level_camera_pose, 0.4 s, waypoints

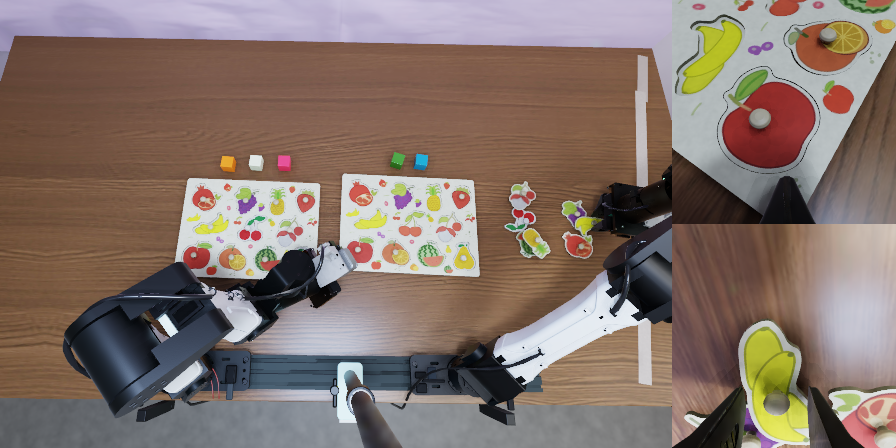R 566 774 239, -5 100 2, -16 1 -99, 30. L 23 776 144, 70 58 41, 50 0 -87, 0. Camera 795, 1 96 29, 100 -1 0
R642694310495600502484501401030 L506694286570558541550500413000

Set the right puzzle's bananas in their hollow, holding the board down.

R642693310495600502484501401004 L503698284566564538551499414000
